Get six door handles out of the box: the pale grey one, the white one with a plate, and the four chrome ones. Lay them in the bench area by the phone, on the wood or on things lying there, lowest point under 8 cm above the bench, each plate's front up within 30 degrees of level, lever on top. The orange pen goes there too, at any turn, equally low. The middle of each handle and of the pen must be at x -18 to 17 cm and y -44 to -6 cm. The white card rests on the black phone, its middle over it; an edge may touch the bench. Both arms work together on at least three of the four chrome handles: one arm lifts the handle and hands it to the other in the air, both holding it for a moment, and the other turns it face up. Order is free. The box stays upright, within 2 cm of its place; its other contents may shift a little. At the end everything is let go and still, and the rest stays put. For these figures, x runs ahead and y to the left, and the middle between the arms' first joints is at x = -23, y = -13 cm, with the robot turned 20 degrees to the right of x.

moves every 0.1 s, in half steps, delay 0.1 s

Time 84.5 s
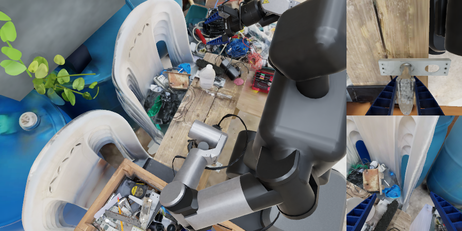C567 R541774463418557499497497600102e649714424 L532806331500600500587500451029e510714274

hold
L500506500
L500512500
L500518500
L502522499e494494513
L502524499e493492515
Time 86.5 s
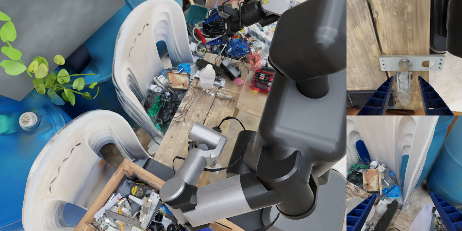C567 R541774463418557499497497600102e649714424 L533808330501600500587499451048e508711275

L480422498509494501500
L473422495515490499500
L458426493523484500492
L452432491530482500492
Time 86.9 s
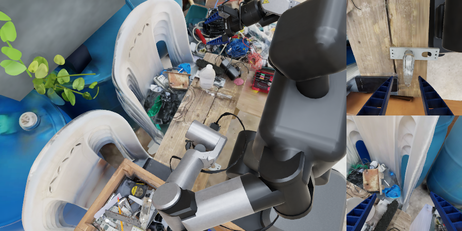C567 R541774463418557499497497600102e649714424 L528792330500599510590504457045e505699266

L445440483532478500490
L444442483531476498494
L438444481533476497491e542424405
L438444479533478497494
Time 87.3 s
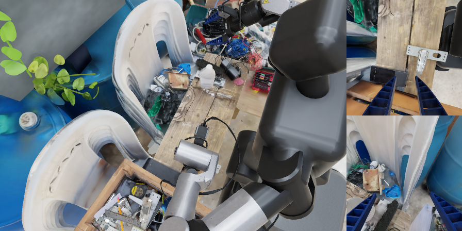C567 R541774463418557499497497600102e649714424 L517780327499594534596511474033e511686246

L435446470530478496500
L432446468532478493500
L424446463533478493500
L421450460533476491500
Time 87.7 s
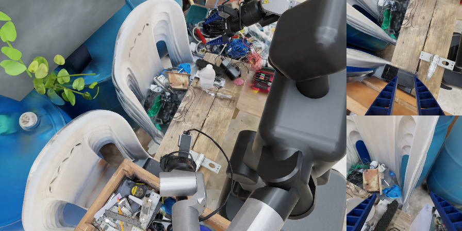C567 R541774463418557499497497600102e649714424 L505769322498584555599509489030e520673234

L431460465526478491500
L440464472523482494500e529486480
L435462471523480494500e527492480
L443466475520482495500
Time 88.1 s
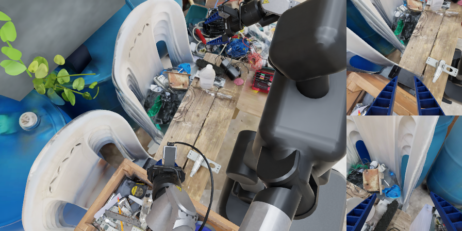C567 R541774463418557499497497600102e649714424 L494763317496575566600505500030e526668229

L459476478514486497500
L471486483510488499500
L476488485508488499500
L473488484506488500500
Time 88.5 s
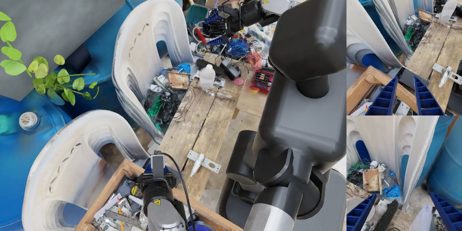C567 R541774463418557499497497600102e649714424 L488759313491568572599504510030e529667227

L476488485506490500500
L475492483504486505500
L475496481501480508500
L478498480500480506500
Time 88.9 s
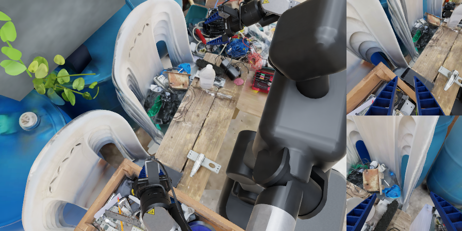C567 R541774463418557499497497600102e649714424 L482757310480566573598507520030e531666226

L487498487501488504500
L485502486498484505500
L479504482495476510500
L483504481495476510500
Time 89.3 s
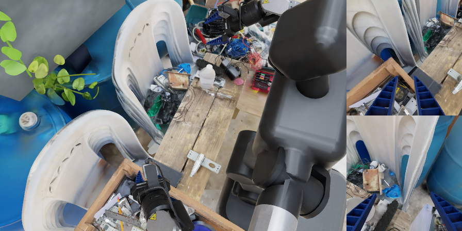C567 R541774463418557499497497600102e649714424 L478757307468565569594513532030e534666225

L490508482496478506500
L493506486498484505500
L490506482496482508500
L483504482495478510500
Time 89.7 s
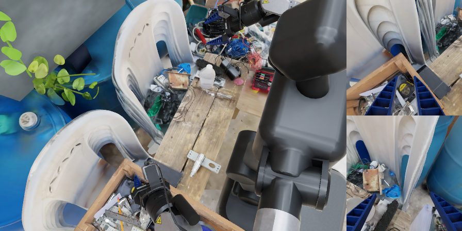C567 R541774463418557499497497600102e649714424 L475759303455565561588519544030e539671221

L483504482497476510500
L481504481498476511500
L482502483497476510500
L484504484494476508500
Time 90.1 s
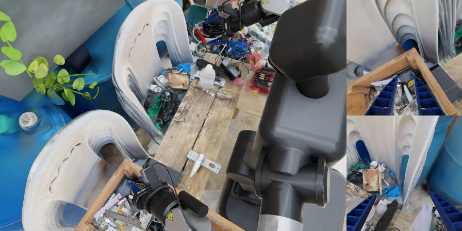C567 R541774463418557499497497600102e649714424 L471760299441564549577527558030e544680219

L483506482492476507500
L492506488495480504500
L495508487491482499500
L498514482487478494500
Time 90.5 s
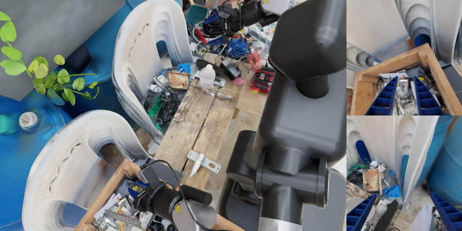C567 R541774463418557499497497600102e649714424 L469762294432565535566533567030e546688219

L498510488489484493500
L501510491490486491500
L502514482487482487500
L506512485487484487500
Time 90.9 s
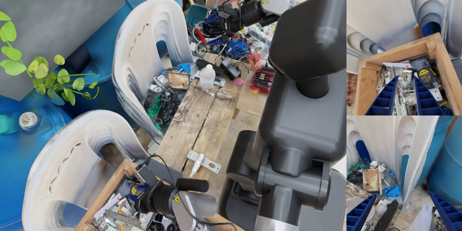C567 R541774463418557499497497600102e649714424 L469766290434573519559535573030e541692221

L504512488487484487500
L503516484485482486500
L504514486487484487500
L502512487488484489500
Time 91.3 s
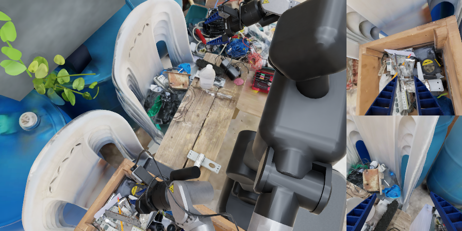C567 R541774463418557499497497600102e649714424 L471769286440580503553537576030e536697226

L503514484487484487500
L504514486489484487500
L501508491493490492500
L500506494494492494500
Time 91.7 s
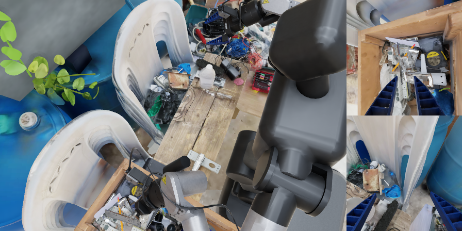C567 R541774463418557499497497600102e649714424 L472772283447584491548539579030e532702230

L502510489491490492500
L503510490490488491500
L503510490491490492500
L502506493494492494500
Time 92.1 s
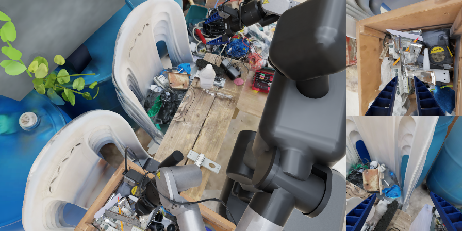C567 R541774463418557499497497600102e649714424 L472774280453586481544541579030e528705234

L502506493494492494500e479496513
L500506494494492494500e477492514
L499504492494494496500
L501504491494494496500
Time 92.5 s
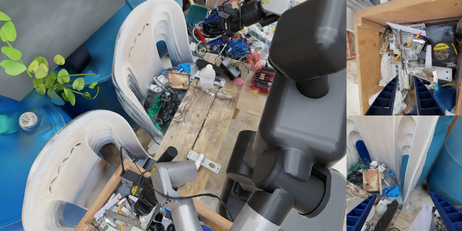C567 R541774463418557499497497600102e649714424 L473775278458587475542543580030e525705237

L504506492494494496500
L502506495496494495500
L502506495496492495500e479486512
L501502496497494497500e478480510
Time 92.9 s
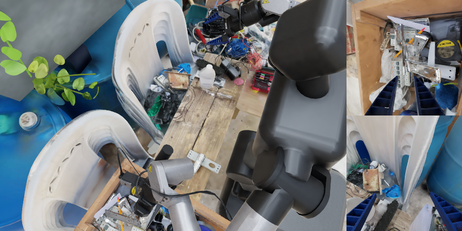C567 R541774463418557499497497600102e649714424 L474777277463588470539544581030e523706239

L496500495495498498500
L498504494494496496500
L502506493494494496500
L502504493496494495500e481486513
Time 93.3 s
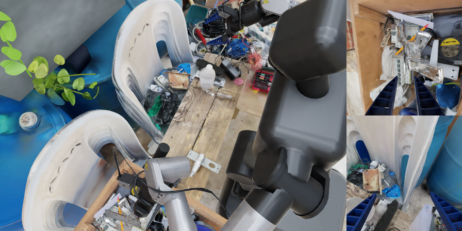C567 R541774463418557499497497600102e649714424 L474778275466588466538546580030e520704241

L502504493496494495500e479480512
L496500495495496498500
hold
hold
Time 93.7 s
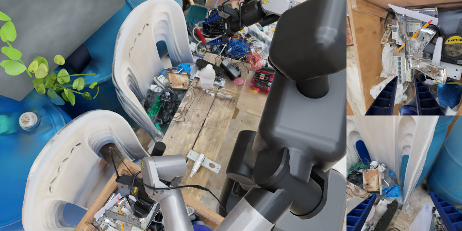C567 R541774463418557499497497600102e649714424 L474779275469588463537547580030e518703243

hold
hold
L496510495
L494520489
L494520489
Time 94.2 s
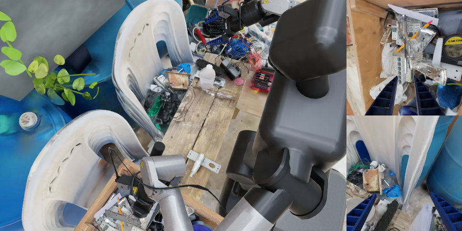C567 R541774463418557499497497600102e649714424 L473780274469588463537547580030e518703243

L495522491e497490497
L492524490501502502500e495488498
L491524486
L492518488
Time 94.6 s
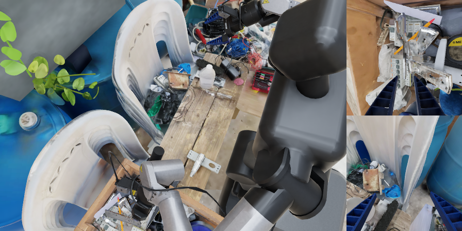C567 R541774463418557499497497600102e649714424 L472785272468587463537547580030e518702243

L494520489
L492524490
L494528489
L495520491
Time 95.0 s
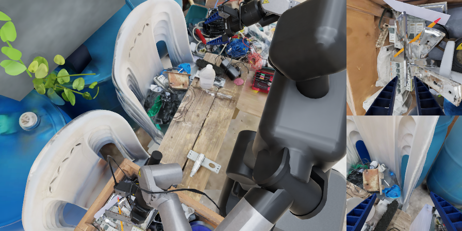C567 R541774463418557499497497600102e649714424 L470789270468587463537547580030e519703243

L495520491
L492522490
L497516492
L496512495
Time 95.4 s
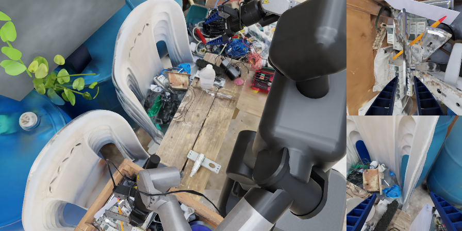C567 R541774463418557499497497600102e649714424 L469793268468587463537547580030e519705243

L494514496
L498510494500502500470
L501504497500502500470
L500502500500500500484
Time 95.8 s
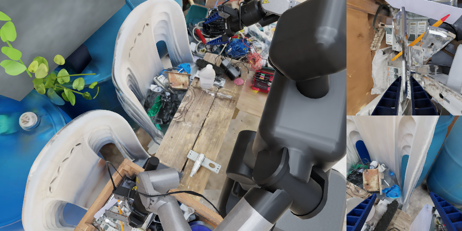C567 R541774463418557499497497600102e649714424 L468795268468587463537547580007e519705243

L500502500500500500495
L500500500500500500494
L500500500500500500494
R499494490 L501496502
R495488479498496501500 L501492502
R493486473499494503500 L499490503
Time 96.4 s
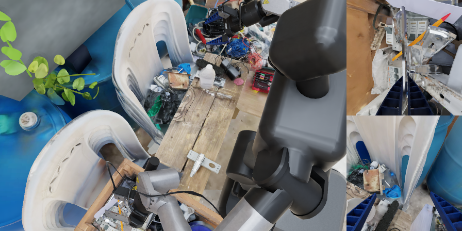C567 R541773461418557498496498600102e650714424 L469794268469587463538547580007e519705243

R495486474 L497488503
R496486476500496500500 L495488504
R495486474500494500487 L495486504
R495486474498494501487 L497484503
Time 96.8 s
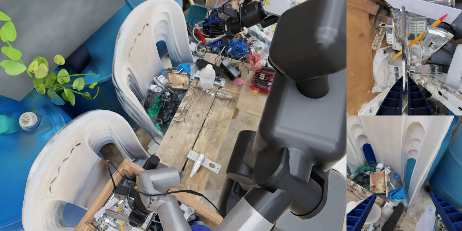C567 R540770456417556495493498600097e651713423 L469793268469588463538547580007e519705243

R495488472498496501492 L495484504
R495486472 L495484504
R495486472501496502500 L494484502e493484498
R495486472499494503500 L494484502e493484498
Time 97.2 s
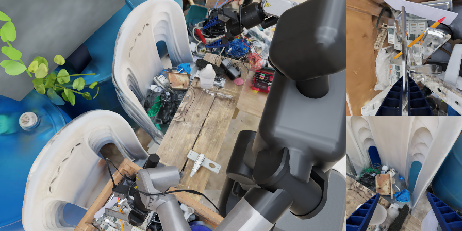C567 R539768451417556493491499600090e652712423 L469790269469588463538547580007e518703243

R495488472 L495484504
R495490480498496501500 L499488503
R497490480500496500491 L498486501
R496488476500496500491 L496484501
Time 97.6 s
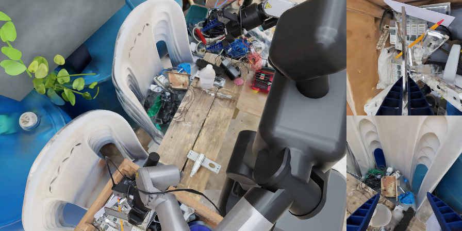C567 R538765447417555490488500599086e653711423 L469788269469588463538547580007e517701243

R495486472501494502494 L495480504
R493486473 L496480506
R495486472498496501500 L496480506
R495486472498494501500 L496480506
